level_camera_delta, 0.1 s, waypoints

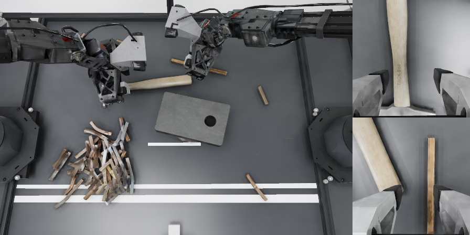R 32 646 364, -36 93 11, 26 -2 97, 33. L -137 617 285, 29 95 9, 11 6 -99, 48. Camera 704, -1 96 29, 100 1 0

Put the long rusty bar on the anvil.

R497500512499501500499 L494511513496498508499
